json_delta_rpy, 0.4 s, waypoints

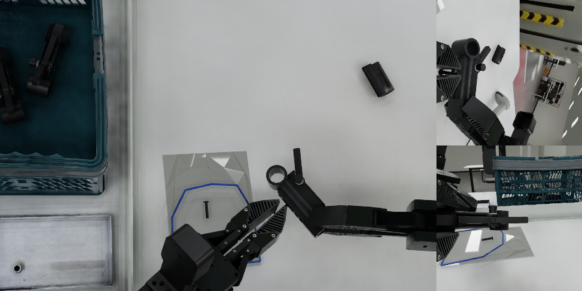R 396 -139 112, 15 91 -39, -6 -39 -92, 30. L 409 -79 101, 56 -81 -20, -74 -59 32, 7. Camera 295 193 846, 26 -25 -93, -6 -97 24

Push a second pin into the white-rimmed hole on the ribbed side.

{"right": {"grip": 0.00}, "left": {"position": {"x": 1.9, "y": -3.8, "z": 0.4}, "rotation": {"roll": 0.1, "pitch": 0.1, "yaw": -0.4}, "grip": 0.00}}
